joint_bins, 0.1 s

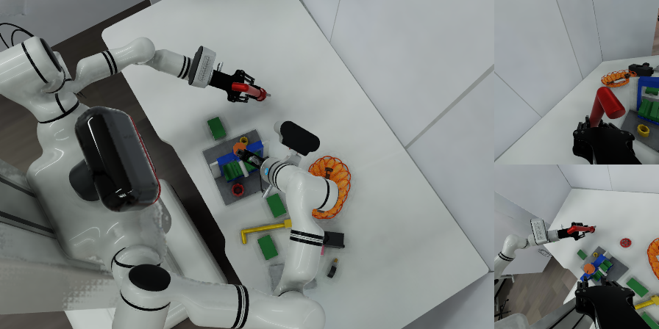R joints 51 83 -115 -87 -84 -78 -167, 303 -28 231, -10 57 -82, 56 -65 -52, 36. L joints 2 -113 95 77 95 38 -78, 424 161 110, 70 -53 -48, -70 -62 -35, 22. Camera 144 -314 1347, 13 24 -96, 87 -49 -1

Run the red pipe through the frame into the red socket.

134 135 126 137 128 130 141 169 135 123 125 128 117 129 152 0
